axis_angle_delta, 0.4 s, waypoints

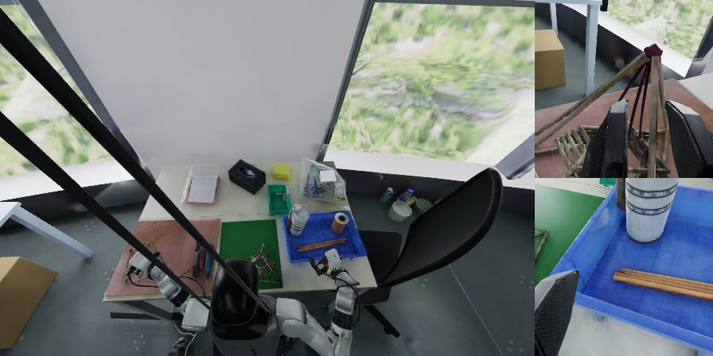R 231 -290 142, 83 38 -41, 41 -91 -2, 82. L 226 471 157, 51 85 -14, 86 -49 17, 21. Camera -96 -67 1002, 66 -1 -75, -1 -100 0

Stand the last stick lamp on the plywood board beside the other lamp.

right position: 0.0 0.0 0.0
left position: -0.1 -0.8 0.8; rotation: -0.05 -0.20 -0.98 1.7; gripper: 5.0
